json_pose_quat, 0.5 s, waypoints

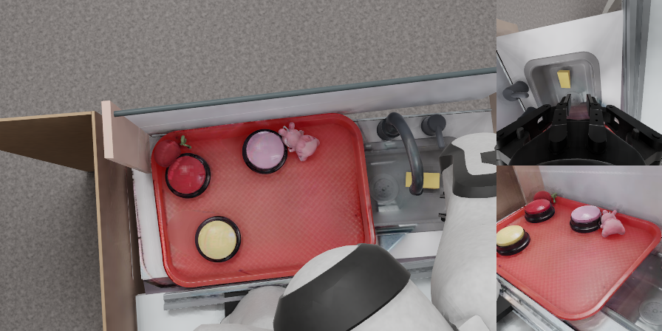R 205 -332 136, 10 16 -98, -99 12 -8, 28. Camera 208 23 1112, 9 1 -100, -4 -100 -1
{"arm": {"position": [0.205, -0.332, 0.136], "rotation": [0.088, -0.662, 0.744, 0.026], "gripper": 0.028}}

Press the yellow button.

{"arm": {"position": [0.182, -0.278, 0.192], "rotation": [0.032, -0.662, 0.746, 0.070], "gripper": 0.000}}
